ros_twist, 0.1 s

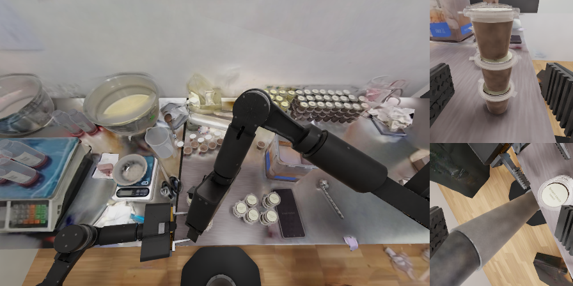R 333 70 209, -48 30 -82, 70 -44 -57, 79. L 334 110 71, 10 -98 -17, -99 -10 0, 63. Camera 293 46 631, 52 -1 -85, -1 -100 1

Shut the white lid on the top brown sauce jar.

right_twist: {linear: {x: 0.006, y: -0.001, z: 0.049}, angular: {x: 0.00, y: 0.00, z: 0.00}}
right_gripper: {position: 0.080}
left_twist: {linear: {x: 0.005, y: 0.003, z: 0.041}, angular: {x: 0.00, y: 0.00, z: 0.00}}
left_gripper: {position: 0.062}
